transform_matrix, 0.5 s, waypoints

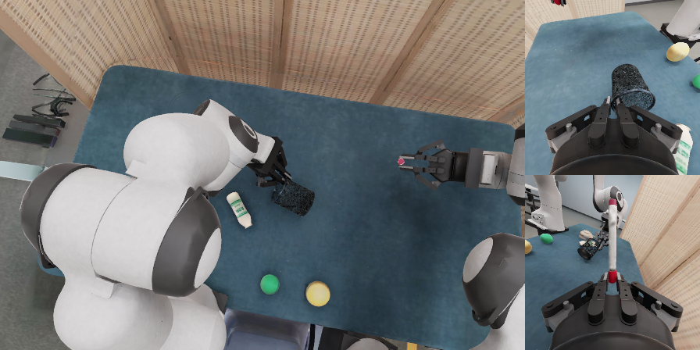R 525 -185 172, -6 93 -36, 93 19 33, 16. L 415 108 81, -9 -68 -73, -99 14 -2, 9. Camera 159 97 1021, 25 8 -96, 30 -96 0
right matrix: -0.373 0.926 -0.064 0.525 0.313 0.190 0.930 -0.185 0.873 0.327 -0.361 0.172; gripper: 0.016
left matrix: -0.118 -0.989 -0.086 0.415 -0.717 0.145 -0.682 0.108 0.687 -0.019 -0.727 0.081; gripper: 0.009

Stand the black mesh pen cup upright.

right matrix: -0.375 0.925 -0.068 0.525 0.306 0.193 0.932 -0.185 0.875 0.329 -0.355 0.172; gripper: 0.000
left matrix: -0.153 -0.987 -0.044 0.405 -0.946 0.159 -0.283 0.094 0.286 -0.002 -0.958 0.120; gripper: 0.000
